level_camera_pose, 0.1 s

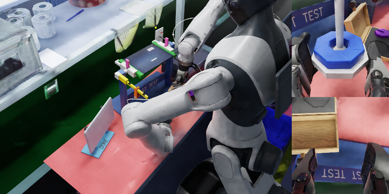R 185 982 1107, -8 100 -5, -49 -9 -87, 61. L 105 1024 1007, 10 -7 99, 99 0 -10, 68. Camera 1140, 0 69 72, 100 0 0
R546745527492600495451491413061 L526756502510493599599500490068

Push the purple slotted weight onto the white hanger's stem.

R548747528492600495449491415061 L526756502510493599599500490052
